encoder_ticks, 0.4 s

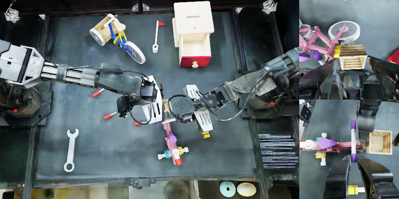R joints 21 -18 43 -11 27 15, -116 -122 146, -15 60 -79, 97 25 1, 9. L joints -9 24 -14 5 60 159, -71 -77 140, 2 -34 -94, 99 16 -4, 58. Camera -290 -27 914, 30 0 -95, -3 -100 -1
2282,1841,2537,1923,2354,2223,9,1950,2322,1888,2104,2733,3862,58

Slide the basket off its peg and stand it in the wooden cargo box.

2282,1841,2537,1923,2354,2223,0,1950,2322,1888,2104,2733,3862,1
